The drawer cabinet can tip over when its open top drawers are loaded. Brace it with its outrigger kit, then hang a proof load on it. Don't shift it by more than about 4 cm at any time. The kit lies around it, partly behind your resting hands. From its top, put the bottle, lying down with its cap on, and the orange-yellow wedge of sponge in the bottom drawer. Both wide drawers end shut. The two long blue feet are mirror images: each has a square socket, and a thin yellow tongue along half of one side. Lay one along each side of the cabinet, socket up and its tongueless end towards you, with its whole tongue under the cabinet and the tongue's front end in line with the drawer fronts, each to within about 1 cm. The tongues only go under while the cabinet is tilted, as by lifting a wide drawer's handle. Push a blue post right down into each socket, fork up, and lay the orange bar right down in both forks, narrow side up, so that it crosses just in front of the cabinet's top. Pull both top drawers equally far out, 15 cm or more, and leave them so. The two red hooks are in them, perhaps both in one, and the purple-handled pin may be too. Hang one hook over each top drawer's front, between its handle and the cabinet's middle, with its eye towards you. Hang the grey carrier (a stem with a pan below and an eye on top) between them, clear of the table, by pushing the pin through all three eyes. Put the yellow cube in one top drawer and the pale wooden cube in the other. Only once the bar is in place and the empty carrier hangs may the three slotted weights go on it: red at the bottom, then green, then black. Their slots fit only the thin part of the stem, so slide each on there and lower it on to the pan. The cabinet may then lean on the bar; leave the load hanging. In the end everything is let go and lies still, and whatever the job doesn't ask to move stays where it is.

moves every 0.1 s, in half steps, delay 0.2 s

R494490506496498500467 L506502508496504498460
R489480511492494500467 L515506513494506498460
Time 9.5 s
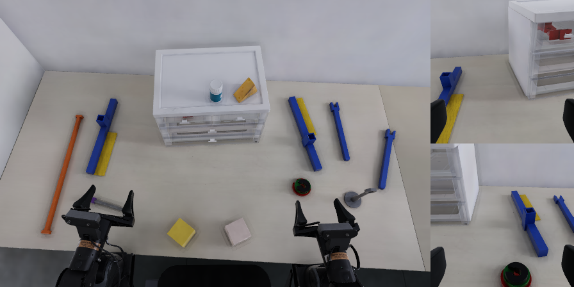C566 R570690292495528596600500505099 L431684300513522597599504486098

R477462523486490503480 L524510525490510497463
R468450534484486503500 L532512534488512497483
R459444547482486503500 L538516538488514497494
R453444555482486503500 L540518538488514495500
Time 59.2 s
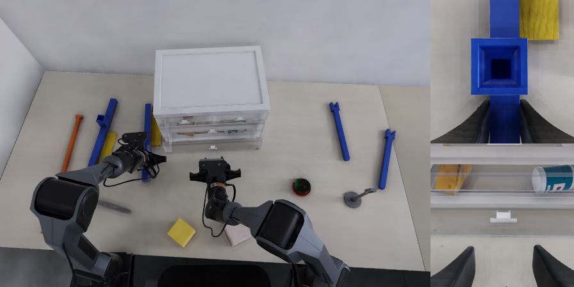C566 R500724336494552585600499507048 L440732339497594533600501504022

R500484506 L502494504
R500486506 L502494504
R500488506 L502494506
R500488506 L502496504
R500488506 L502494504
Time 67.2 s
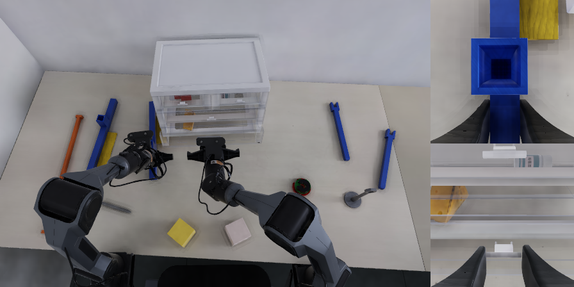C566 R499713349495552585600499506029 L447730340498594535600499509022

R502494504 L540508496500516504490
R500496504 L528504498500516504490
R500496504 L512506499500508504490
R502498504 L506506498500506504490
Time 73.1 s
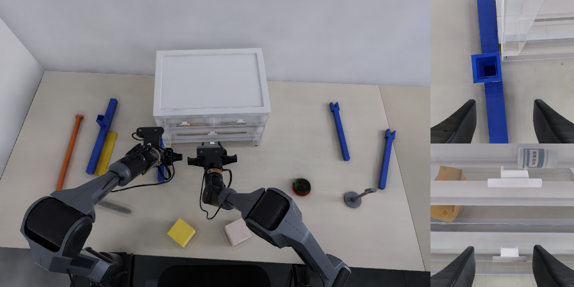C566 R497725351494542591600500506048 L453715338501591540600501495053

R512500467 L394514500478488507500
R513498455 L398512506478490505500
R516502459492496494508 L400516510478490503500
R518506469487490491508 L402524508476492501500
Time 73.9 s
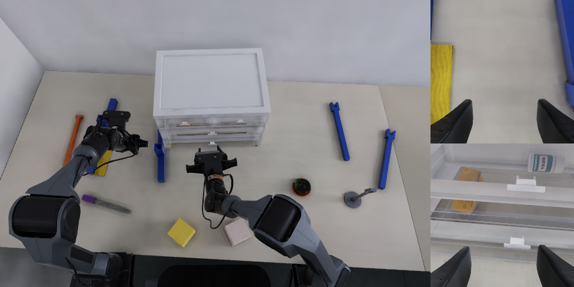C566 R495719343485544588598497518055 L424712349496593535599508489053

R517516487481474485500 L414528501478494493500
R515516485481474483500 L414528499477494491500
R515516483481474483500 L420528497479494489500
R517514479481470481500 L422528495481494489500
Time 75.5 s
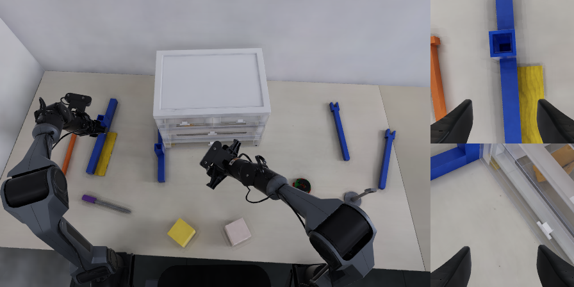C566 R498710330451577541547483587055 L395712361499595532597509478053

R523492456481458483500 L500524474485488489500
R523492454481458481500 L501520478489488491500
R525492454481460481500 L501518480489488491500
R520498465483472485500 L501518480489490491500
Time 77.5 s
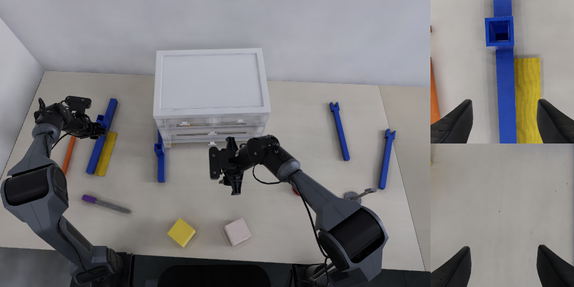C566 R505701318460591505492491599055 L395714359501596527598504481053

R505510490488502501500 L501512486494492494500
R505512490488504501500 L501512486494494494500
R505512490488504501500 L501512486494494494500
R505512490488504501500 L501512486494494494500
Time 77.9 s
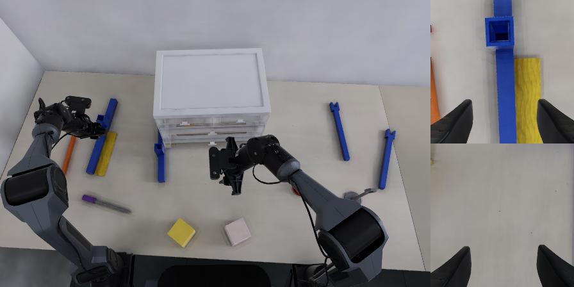C566 R505701317460591504491491599055 L395714359501596527598504481053

R505512490488504501500 L501512486494494494500
R505512490488504501500 L501512486494494494500
R505512490488504501500 L501510488494494496500
R503510490490504501500 L501510488494494496500
R501510490492502500500 L501510488494494496500
R502510494494502500500 L501510488494496496500
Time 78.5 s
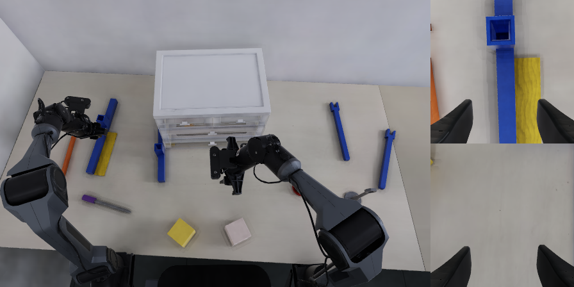C566 R505701317459591503492493599055 L395714358502596527598503482053

R502510494 L501510488496496496500
R502510494 L501510490496496496500
R502510494 L501508490496496498500
R502510494 L501508490496496498500
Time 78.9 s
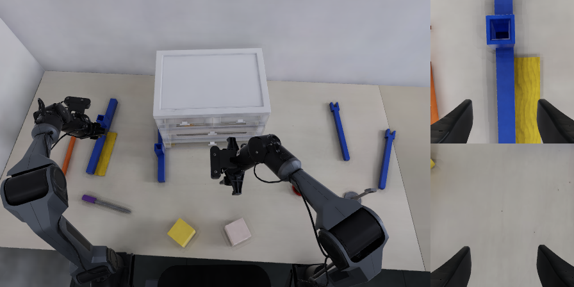C566 R505702317459591502493494600055 L395714358502596527598503483053

R502508494 L501510490496496496500
R502506496 L499510488496496496500
R500504498 L499510488496496498500
L501510490496496498500
L501510490496496498500
L501510490496496498500
L499510488496496498500
L499516490496496498500
L500520492496496498500
L500526494496496498500
L500526494496496498500
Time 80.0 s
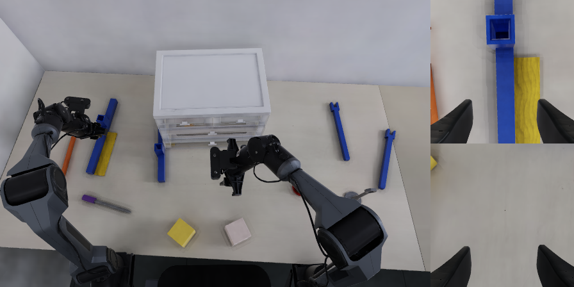C566 R505702316459591501493496600055 L395714358502596527598503483053

L500526494496496498500
L502520492
L502516492
L502512492
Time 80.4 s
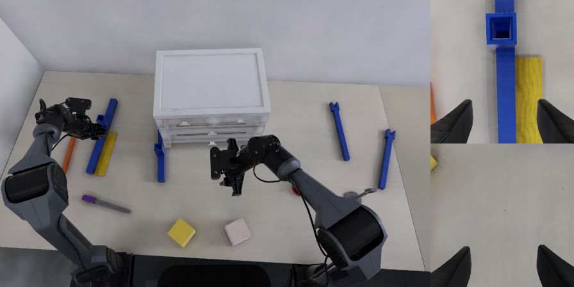C566 R505702316459591501493496600055 L395716359502597526598503483053

L502512492
L502512492
L502512492
L502512492
L502512492
L502510494
L500506496
hold
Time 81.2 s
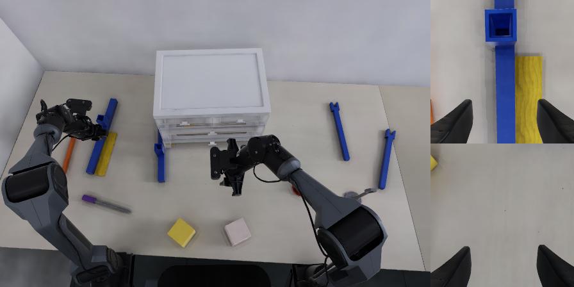C566 R505702316459591501493496600055 L395718358502597525599502484053

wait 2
R518500495 L500518504
R535502490 L500536508
R557500486500502498500 L503546512
R567496484 L505548512
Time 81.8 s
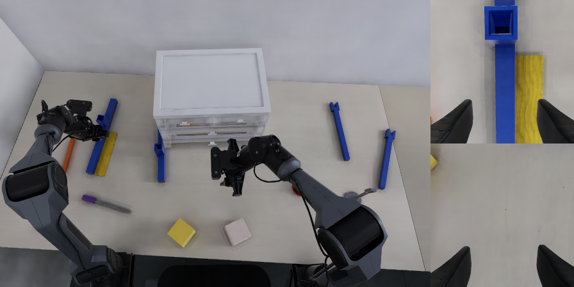C566 R508704316460592500494497600055 L395720358502597525599502484053

R559492486 L507540512
R549494487 L507536512
R531494490 L507526510
R522494493 L509520509
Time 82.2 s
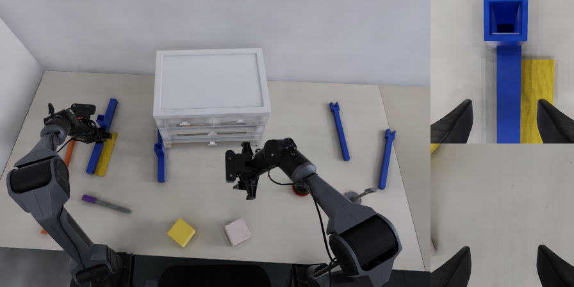C566 R517704313461592500495498600055 L395727360502597524599502485053

R510492495 L508510506
R506492498 L508504506
R502492498 L508500504500502498460
R502494498 L508498504500502498460
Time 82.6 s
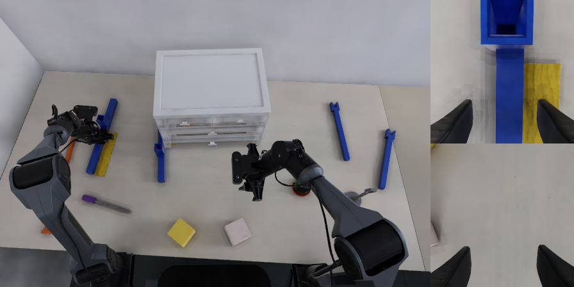C566 R520704313460592500495498600055 L395730360502597524599502486053

R502494498 L506498504500502500460
R502494498 L506498504500502500478
R502492498 L504498504500502500478
R502492498 L504498504500502500478
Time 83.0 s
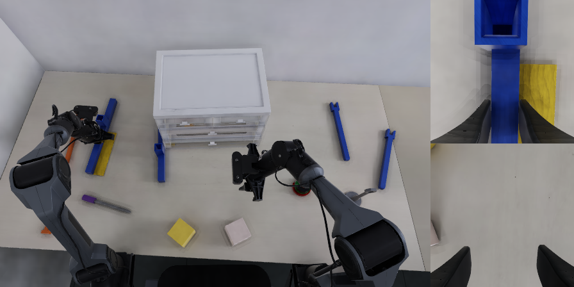C566 R520704313460592500495498600055 L395730360502597524599501486022

R502494500 L504496504
L504496504
L504498504
L504498504
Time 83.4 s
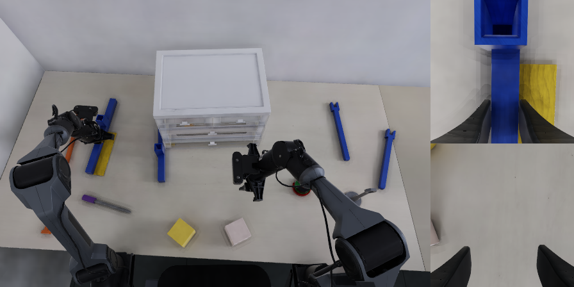C566 R520703313460592501494497600055 L395730360502597524599501486022

L506472500
L508448498500504500490
L520436475500514500490
L529426458502526502490
L531432454506530504490
L535442446506532502490
L536448438504530500490
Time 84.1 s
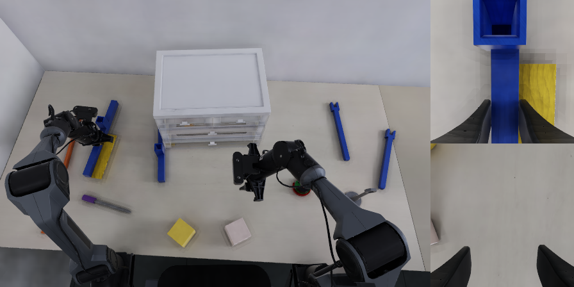C566 R520703313460592501494496600055 L398723353504598522598501478022

L536448432504530500490
L525458454504522500490
L523460452506522500490
L525460444506522502490
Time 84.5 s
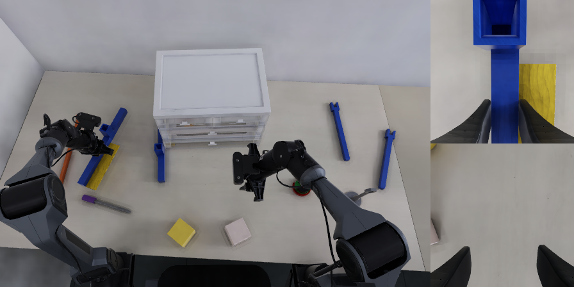C566 R520703313460592501494496600055 L404718342508598520593500463022

L530458430504526502490
L521466451504520500490
L525468450504522500490
L533468446504524500490
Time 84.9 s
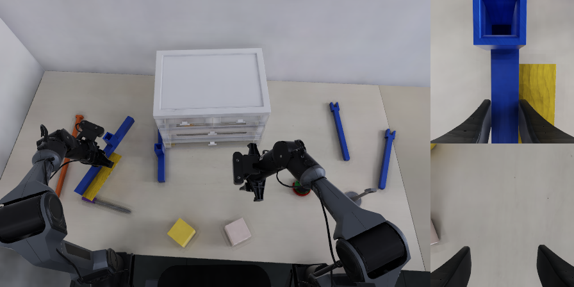C566 R520703313460592501494496600055 L408714332510598520588501452022

L542468433504528500490
L554474435502534498490
L568480438502538498490
L567484452502536498490
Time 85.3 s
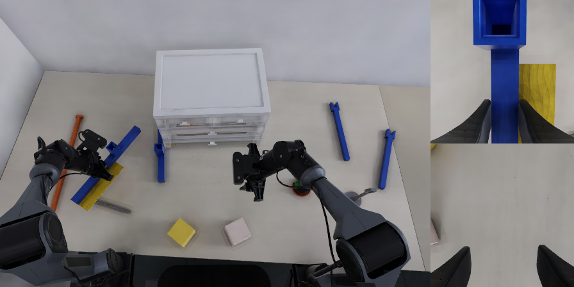C566 R520703313460592501494496600055 L412711323512597519581502442022

L574490463504534498490
L581494473504534498490
L579496479504532498490
L581502487504532498490
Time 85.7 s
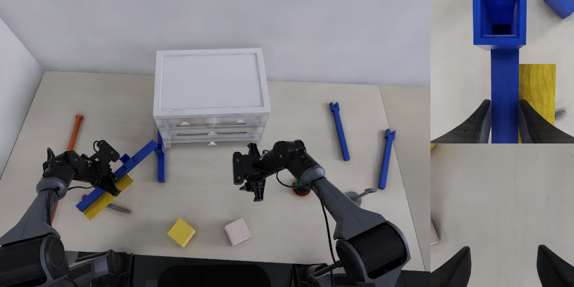C566 R520703313460592501494496600055 L424711315516598515568500427022

L584504495506532498490
L588508501506532498490
L590512502504530498490
L590518502504528498490
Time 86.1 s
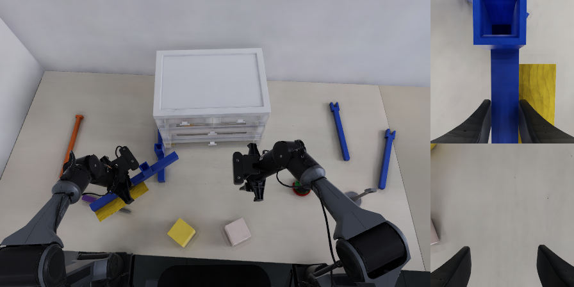C566 R520703313460592501494496600055 L437713312519597512553501415022

L590522502504528498490
L564512506504518498490
L564514506504516498490
L573516508504518498490
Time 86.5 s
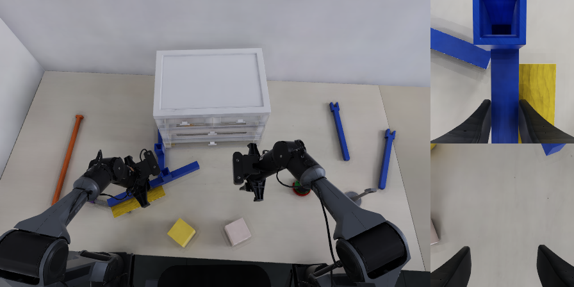C566 R520703313460592501494496600055 L450717311520597509538500408022

L587520509504522496490
L567510512506516496490
L565514514506516496490
L571522512506518496490
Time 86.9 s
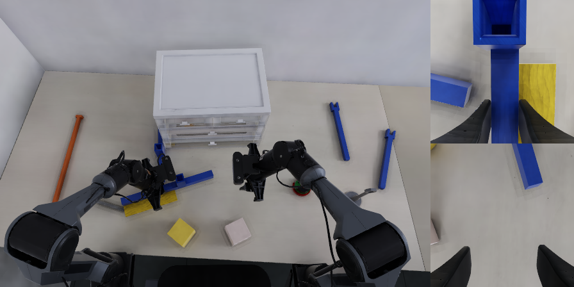C566 R520703313460592501494496600055 L460722310521598505528499404022

L561518512506514496490
L543520511506508496490
L527526514506504496490
L519524515506504496490
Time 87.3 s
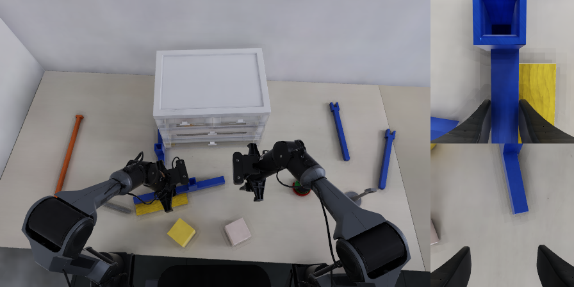C566 R520703313460592501494496600055 L467727309521598504522499402022

L515520511506504496490
L508510504
L506506502
R482512503500496498500 L504506500500502500526
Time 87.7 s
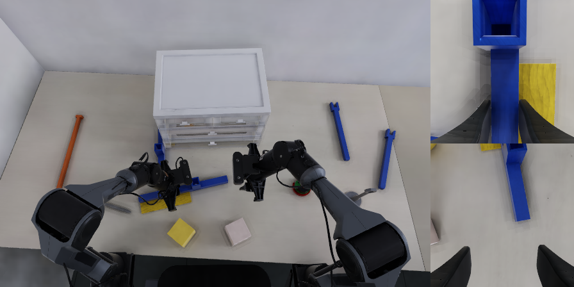C566 R520703313460592501494496600055 L469730311523597506521501402022

R466522508500494496500 L504508500500500500526
R445536515500490494500 L504506500500500500522
R429548520500486492500 L504502498
R439542522502488494500 L504502496
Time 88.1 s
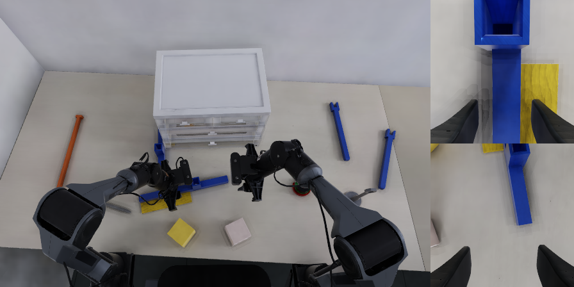C566 R516705312461592498491498600055 L469731312523597507521502402047

R439544524502488494500 L498484494
R435546524502486492500 L494464492
R449536521502490492500 L494466492
R459530517502492494500 L483448491
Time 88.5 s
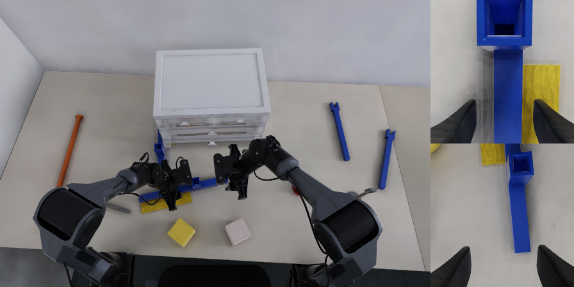C566 R506712315464593494483500599055 L469729312524597507522502402047

R467526514502494496500 L478434493
R473522512502494496500 L480438497
R478516507502496496500 L470450498
R484512505 L464462498
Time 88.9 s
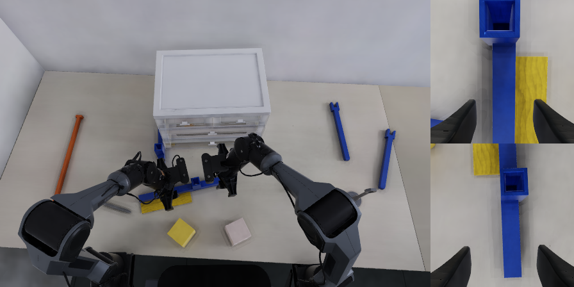C566 R501716317466594492479500598055 L467721311524597507521502402047

R488510507 L460468498
R490510507 L464474496500506502500
R492508504 L476482493500506502500
R494506504 L480486493500506502500
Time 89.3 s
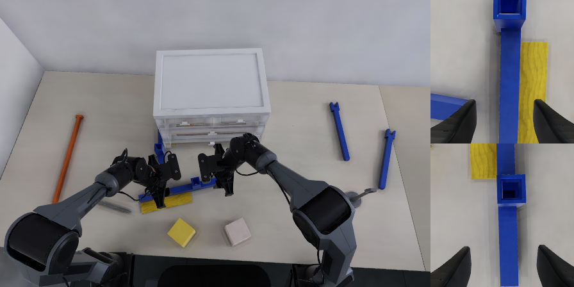C566 R499717318466594492479500598055 L461717311524597507523502403047

R494506504 L480488493
R494506504 L479490491
R494506504 L477492489
R494506504 L479492489498504502500
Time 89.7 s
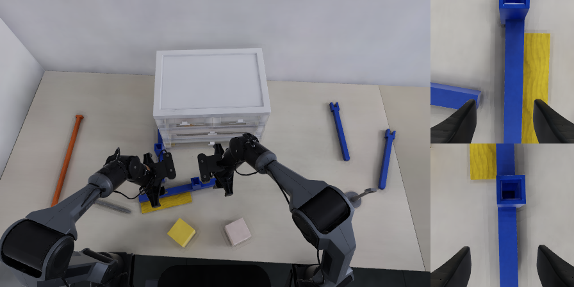C566 R499717318466594492479501598055 L459715312524597508522503403047

R496506502 L479492489498504502500
R498504502 L481492489498504502500
L487494491498506502500
L491496491496506502500
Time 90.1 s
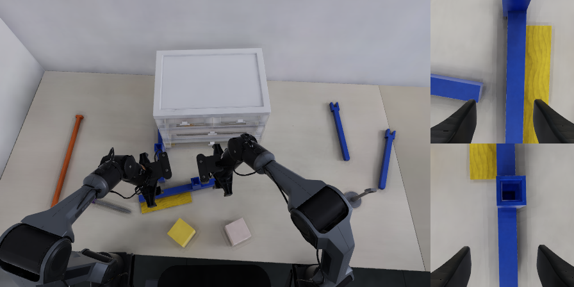C566 R499717318467594492478501598055 L456714311524597508523503403047

L495498490498506502500
L496496492
L496496492
L496496494
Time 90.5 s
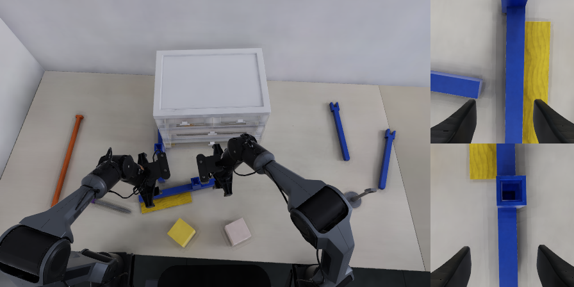C566 R499718318467594492478500598055 L455714311524597508522502402047

L496496494
L496496494
L496496492
L496496492
L498498494
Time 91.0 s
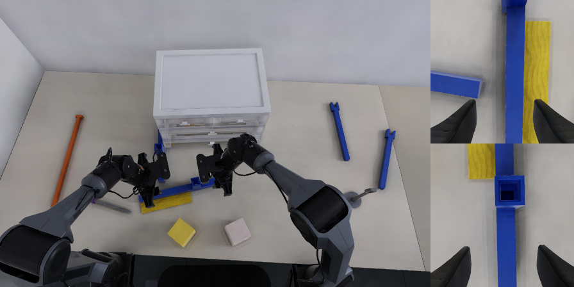C566 R499718318467594493478500598055 L455714311523597508521503402047

L498498494
L498498494
L498498494
L498498494
L498498494
L498498496
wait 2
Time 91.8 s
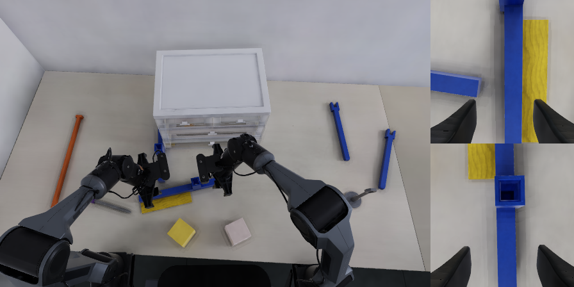C566 R499718318467594493478500598055 L455714310523597507520502402047

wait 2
R490520501500498500500
R480542499
R474558500500496500500
R470562500
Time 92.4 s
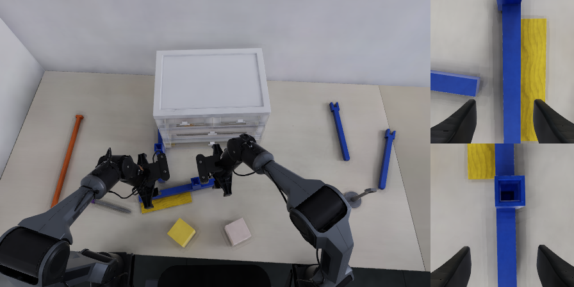C566 R498720318468594492478500598055 L455714310523597507520502402047

R474554498
R476544497
R480532497
R484524497
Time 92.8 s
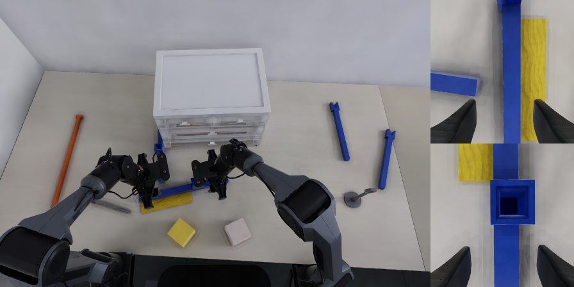C566 R494730318469595492477501597055 L455714310523597507520502402047

R490514497
R494506498
R496500498500498502460
R496500498500498502460
